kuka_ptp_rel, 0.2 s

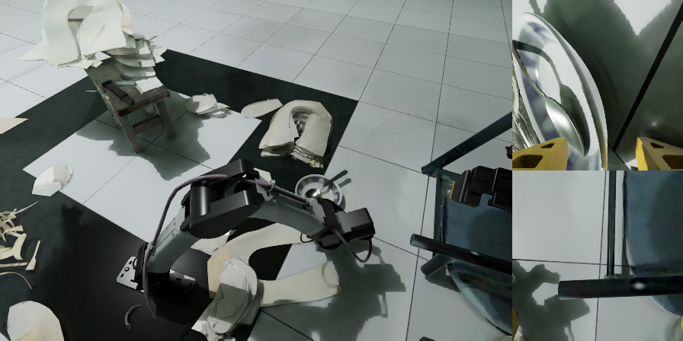R joints -4 73 95 -84 1 2, 259 -330 298, 46 -5 -89, -10 -99 0, 93. L joints -63 128 87 -30 -46 26, 321 -54 30, 75 12 -65, -64 -10 -76, 38. Camera -116 -7 701, 61 21 -77, 32 -95 -1

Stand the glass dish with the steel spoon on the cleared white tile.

L: PTP_REL {A1 0.00, A2 0.16, A3 0.24, A4 -0.15, A5 -0.02, A6 0.03}
L: GRIP(35.0)
